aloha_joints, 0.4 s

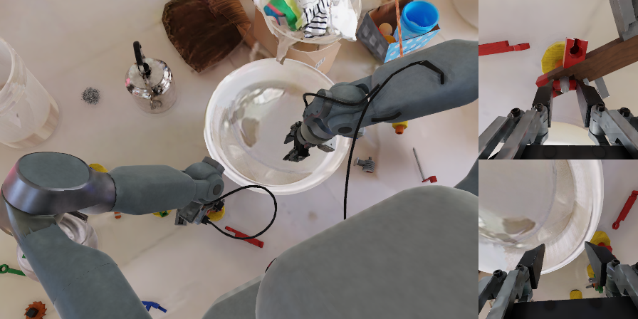R joints 54 35 -121 123 -95 33 -6, 342 -189 300, 15 23 -96, -86 52 -1, 49. L joints -21 -74 109 -96 64 -32 27, 327 60 130, 0 -1 -100, 84 55 0, 25. Camera 110 68 1198, 28 -14 -95, -44 -90 0
[-0.367, -1.299, 1.900, -1.675, 1.125, -0.566, 0.475, 0.25, 0.935, 0.613, -2.118, 2.152, -1.662, 0.571, -0.102, 0.48]

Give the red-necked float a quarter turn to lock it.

[-0.436, -1.385, 2.008, -1.675, 1.396, -0.581, 0.245, 0.00, 0.935, 0.613, -2.118, 2.152, -1.662, 0.571, -0.102, 0.49]
